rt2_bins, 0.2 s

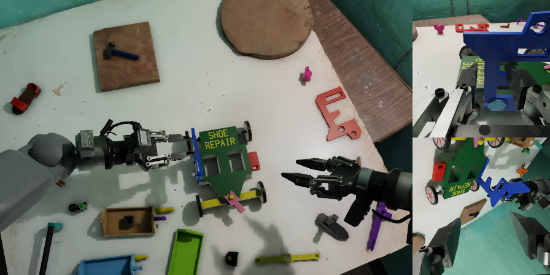R 385 -19 199, 29 80 -52, -62 57 53, 60. L 450 192 105, 23 -94 -26, -97 -24 -1, 32. Camera 183 140 922, 33 2 -94, 6 -100 0

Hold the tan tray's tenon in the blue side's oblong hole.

0 128 128 128 128 128 128 86 128 128 128 128 128 128 160
